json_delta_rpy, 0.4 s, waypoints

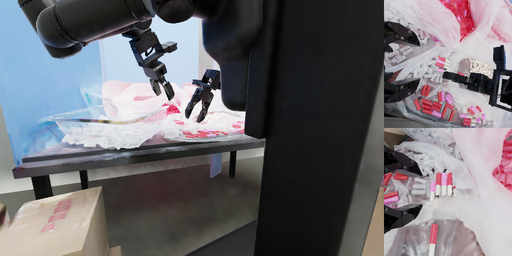R 436 -92 43, 12 42 -90, 0 -91 -42, 35. L 427 56 165, 33 -45 -83, -93 -30 -21, 41. Camera -387 411 251, 83 -50 -25, -52 -86 1

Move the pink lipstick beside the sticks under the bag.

{"right": {"position": {"x": -2.5, "y": 8.2, "z": -31.3}, "rotation": {"roll": -0.4, "pitch": 0.0, "yaw": 0.8}, "grip": 0.24}, "left": {"position": {"x": 0.5, "y": 0.1, "z": 0.3}, "rotation": {"roll": 0.1, "pitch": -0.1, "yaw": 0.0}, "grip": 0.48}}
